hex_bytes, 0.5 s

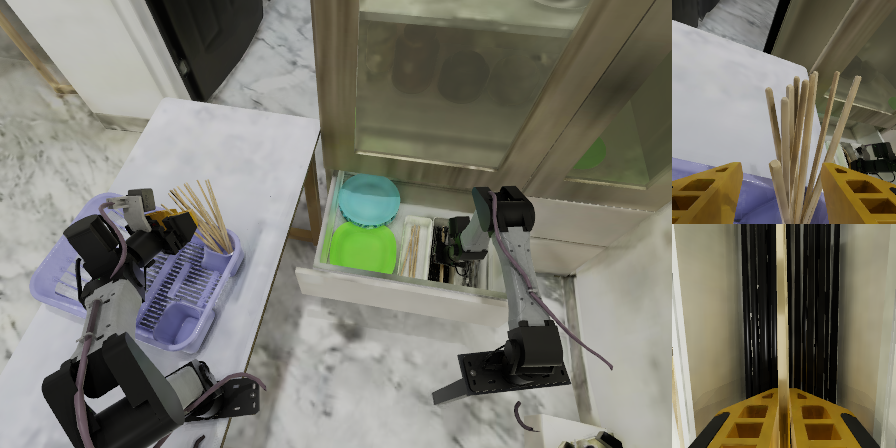R 320 1199 519, -9 94 33, 97 16 -19, 3. L -336 694 400, 39 34 85, 88 -40 -25, 49. Camera 860, -2 88 47, 100 2 0

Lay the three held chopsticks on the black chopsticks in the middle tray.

7EC7FC8417577FE7B9FFF79680681E8008008007CE
